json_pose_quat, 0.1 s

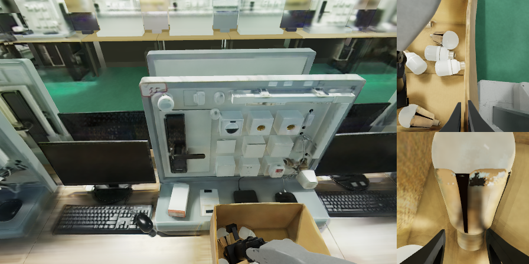R 480 -71 27, 25 36 -90, 40 -88 -25, 42. L 285 -77 248, 6 -67 -74, -100 -8 0, 7. Base. Camera 156 59 980, 77 1 -64, 1 -100 0
{"right": {"position": [0.480, -0.071, 0.027], "rotation": [0.160, -0.957, -0.180, -0.162], "gripper": 0.042}, "left": {"position": [0.285, -0.077, 0.248], "rotation": [0.244, 0.688, -0.631, 0.264], "gripper": 0.007}, "base": [0.000, 0.000, 0.000]}

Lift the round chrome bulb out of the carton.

{"right": {"position": [0.478, -0.072, 0.025], "rotation": [0.159, -0.957, -0.180, -0.161], "gripper": 0.039}, "left": {"position": [0.286, -0.077, 0.250], "rotation": [0.245, 0.687, -0.631, 0.264]}}
